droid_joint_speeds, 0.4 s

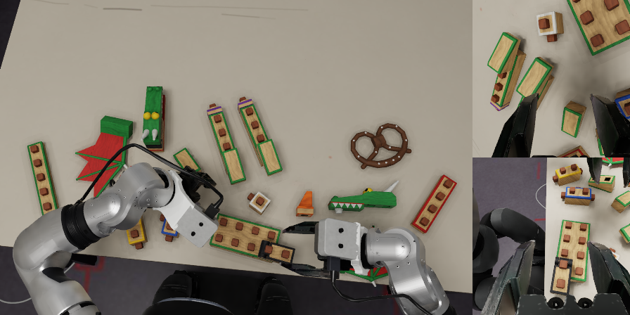R joints -17 -80 -14 -32 60 36 70, 184 -103 209, 2 84 -55, 100 -2 0, 45. L joints -71 59 -45 -24 -1 22 -78, 272 43 140, 20 -45 -87, -69 57 -45, 45. Camera 99 -30 919, 30 3 -95, 9 -100 0

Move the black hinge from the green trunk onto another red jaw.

[0.00, 0.00, 0.00, 0.00, 0.00, 0.00, 0.00, 0.44, 0.48, -0.47, 0.18, -0.01, -0.49, 0.56, 0.42, 0.44]
